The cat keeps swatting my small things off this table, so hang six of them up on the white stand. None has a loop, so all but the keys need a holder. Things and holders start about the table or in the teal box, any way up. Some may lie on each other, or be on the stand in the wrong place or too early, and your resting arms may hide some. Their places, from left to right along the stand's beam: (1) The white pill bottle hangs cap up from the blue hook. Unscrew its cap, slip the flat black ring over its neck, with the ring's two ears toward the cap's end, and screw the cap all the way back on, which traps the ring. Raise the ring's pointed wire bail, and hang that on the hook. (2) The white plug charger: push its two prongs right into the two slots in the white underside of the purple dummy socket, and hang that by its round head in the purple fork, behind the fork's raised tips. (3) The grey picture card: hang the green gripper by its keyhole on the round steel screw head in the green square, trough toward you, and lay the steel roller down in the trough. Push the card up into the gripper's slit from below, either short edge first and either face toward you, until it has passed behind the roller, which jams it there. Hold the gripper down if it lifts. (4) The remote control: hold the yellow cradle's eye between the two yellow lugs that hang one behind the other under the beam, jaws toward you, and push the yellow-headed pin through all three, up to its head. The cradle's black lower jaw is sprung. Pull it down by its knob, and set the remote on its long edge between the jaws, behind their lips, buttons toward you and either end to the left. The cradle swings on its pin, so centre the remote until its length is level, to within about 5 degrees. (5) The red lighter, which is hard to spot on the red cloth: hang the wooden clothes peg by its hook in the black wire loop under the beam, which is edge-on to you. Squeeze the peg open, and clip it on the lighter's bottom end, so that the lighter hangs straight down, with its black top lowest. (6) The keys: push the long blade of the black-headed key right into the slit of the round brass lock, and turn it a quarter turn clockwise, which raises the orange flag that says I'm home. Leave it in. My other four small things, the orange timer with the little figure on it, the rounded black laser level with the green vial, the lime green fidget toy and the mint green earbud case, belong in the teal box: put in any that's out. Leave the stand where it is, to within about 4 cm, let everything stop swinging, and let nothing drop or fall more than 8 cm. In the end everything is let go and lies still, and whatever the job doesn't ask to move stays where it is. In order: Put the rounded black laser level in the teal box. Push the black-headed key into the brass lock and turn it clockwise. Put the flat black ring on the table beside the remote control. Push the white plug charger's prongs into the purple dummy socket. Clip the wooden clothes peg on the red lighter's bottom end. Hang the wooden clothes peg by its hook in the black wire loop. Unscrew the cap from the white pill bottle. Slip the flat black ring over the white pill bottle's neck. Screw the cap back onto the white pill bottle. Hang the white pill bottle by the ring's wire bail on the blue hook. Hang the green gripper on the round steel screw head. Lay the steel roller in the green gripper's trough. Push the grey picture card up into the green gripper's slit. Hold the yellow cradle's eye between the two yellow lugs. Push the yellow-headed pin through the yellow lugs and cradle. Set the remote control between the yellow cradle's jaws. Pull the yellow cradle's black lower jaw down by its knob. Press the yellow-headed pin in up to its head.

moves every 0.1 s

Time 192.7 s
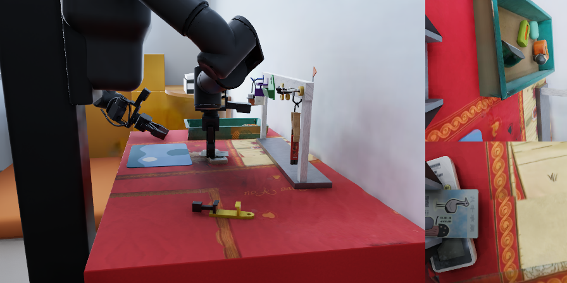C514 R498580528500600500498500400055e506499447 L454581602587550499498500400067e398484628

R499501500500500500494 L500500500500500500494
R499501500500500500494 L500500500500500500504
R499501500500500500494
R499501500500500500504
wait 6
R499488500 L498485499
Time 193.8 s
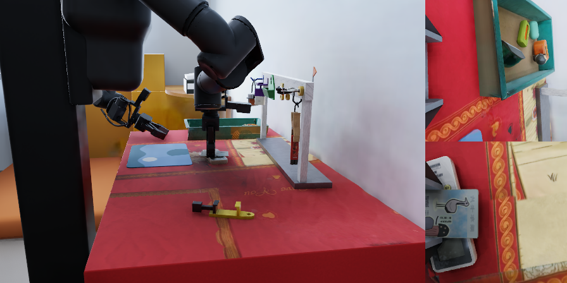C514 R498580528500600499498499400055e506499447 L454580602587550499499501400067e399483629

R499475500 L495470499
R501467496 L501461491499500498500
R502466490 L509459483499500496500
R502473482e513477483 L516466480499500496500
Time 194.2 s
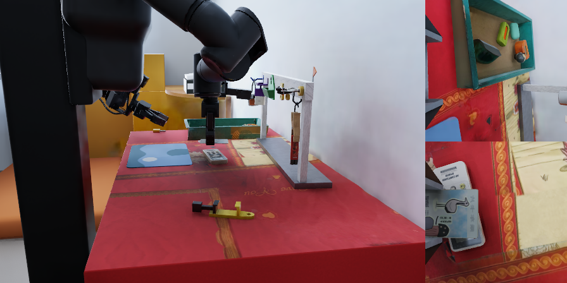C514 R497568525499600500498500400055e508495442 L455565598588547500499501400067e403474634

R501480477e513474480 L518472480499500496500
R503484472 L519474479500499495500
R501491484 L512485487500499497500
R500492484 L513485487499500497500
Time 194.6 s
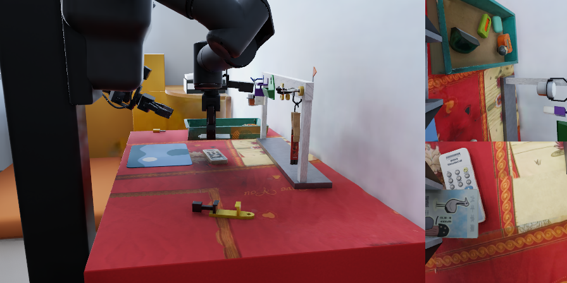C514 R498563517500600500498500400055e511488435 L461557592590543500500500400067e406472636

R499489477e504479481 L518481484500500496500
R501486472e504473476 L522476480500499495500
R503490483 L514484488500499496500
R501497495 L516485488499500496500
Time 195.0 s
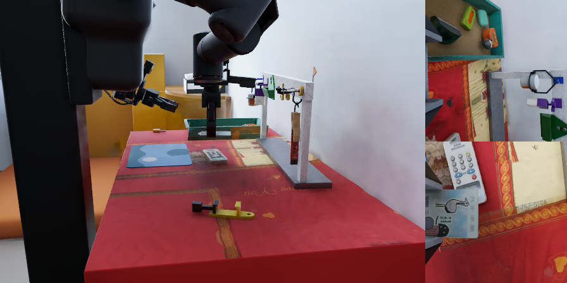C514 R498559508500600500498500400055e512480427 L467550585592538501501501400067e407472637

L521483484500499496500
Re508489506 L526477480500499494500
Re510486507 L516485487499499496500
R501498500 L517487488499499496500
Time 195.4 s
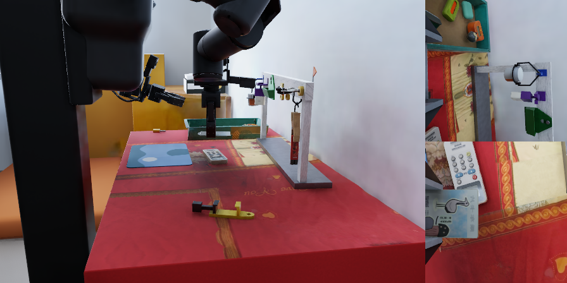C514 R498559508500600500498500400055e514477429 L475544579594533502502501400067e407474636

L523484484500499496500
L528479481500499495500
Re506490506 L517487489499500496500
Re508488507 L518488489499500496500
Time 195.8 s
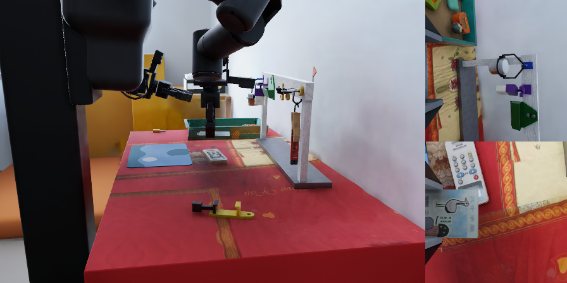C514 R498559508499600500498500400055e515476430 L482538573596529503502501400067e405477634

L525487484500499496500
L530481481500499494500e488520486
L519487490500499496500e491512490
L519489491499499496500
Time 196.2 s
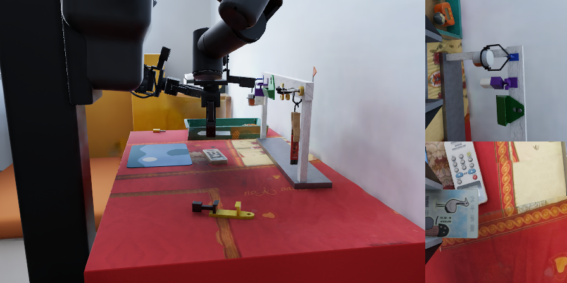C514 R498559508500600500498500400055e516474431 L491534567597523503503501400067e402483630

Re505491505 L525489485500499496500
Re506490506 L531484483500499495500
R502499500 L519489489499499496500
L519491490499499496500
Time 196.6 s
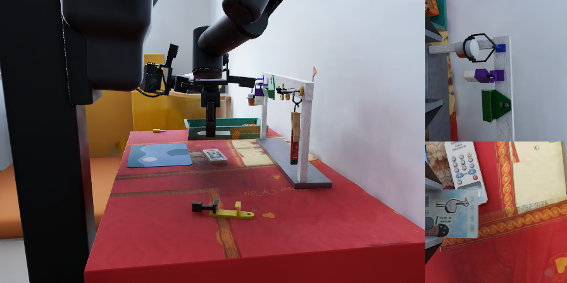C514 R498559508500600500498500400055e517472432 L501530562598518505505501400067e401492624

L525492485500499496500
L532488483500499495500
L520491490499500497500
Re504493504 L520492491499500497500
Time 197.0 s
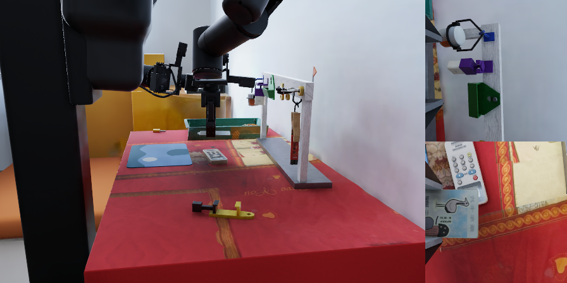C514 R498559508499600500498500400055e517471432 L510527556599514505505501400067e403501617

Re504492505 L527493486500499496500
L532491484500499495500
L520494490500500497500
L520494491500500496500
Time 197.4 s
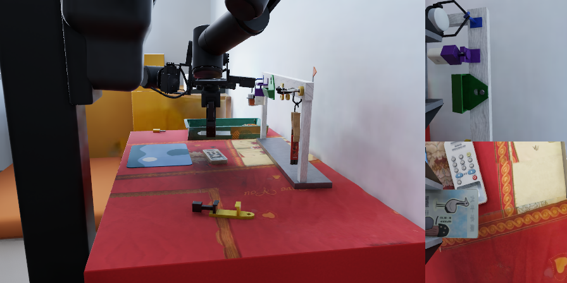C514 R498559508500600500498500400055e518470434 L519525552599510506506500400067e407508611

L527495487500499496500
L531494486500499496500e516522473
L521495491500500497500e510514482
L517497495500499498500
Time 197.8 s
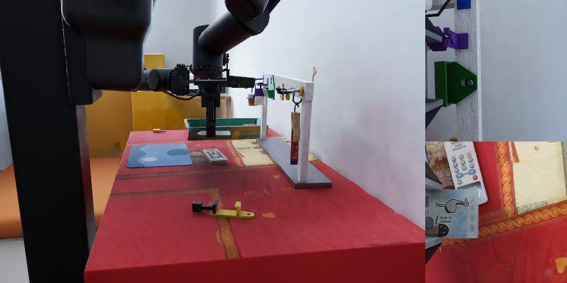C514 R498559508500600500498500400055e518470434 L529523546600505507507500400067e413516602

Re502495503 L517497494501499498500
Re503495503 L516496493500500497500
L512497494
L510498495
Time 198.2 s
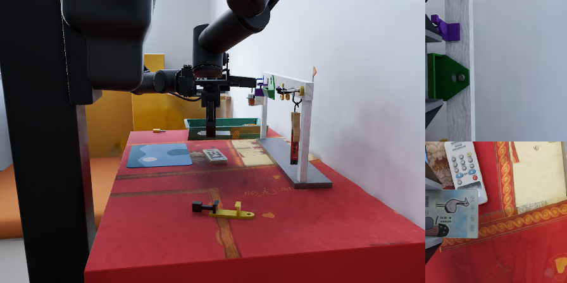C514 R498559508500600500498500400055e519468434 L535522544600503507507500400067e417519598

L508498496500500499500
L507499497
L506499497501500499500
L506499497
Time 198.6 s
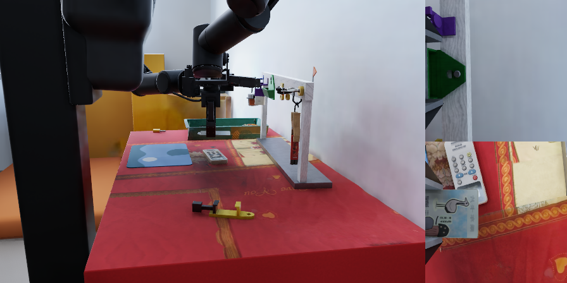C514 R498559508500600500498500400055e519468434 L538522543600501508508500400067e419520596

L506499497500500499500
L506499497
L503499498
hold
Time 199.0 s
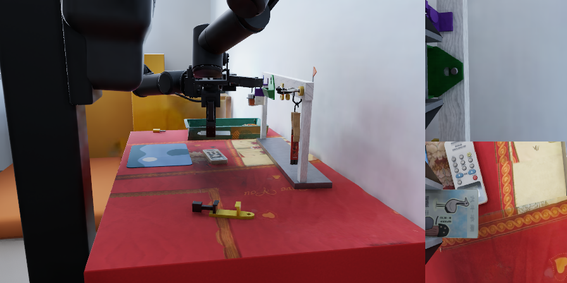C514 R498559508500600500498500400055e519468434 L539522542600501508508500400067e421521595

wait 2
L507500500
L512501500500500499500
L512500502
L510500502
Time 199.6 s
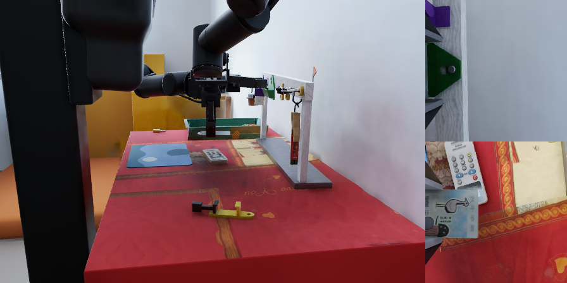C514 R498559508500600500498500400055e519468434 L543522542600500507507500400067e423522594

L509500502
L507501502
L507502502500499499500
L507501501
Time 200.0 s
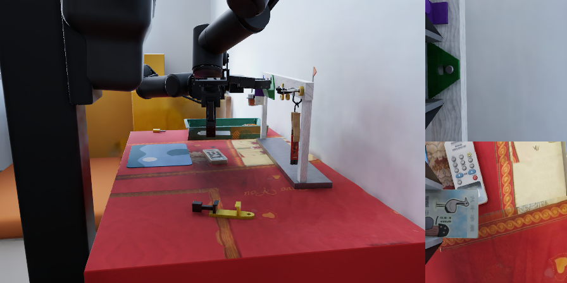C514 R498559508500600500498500400055e519468434 L546523542600500508508500400067e425523593

L506501501
L504500501
L503500502
L502499502
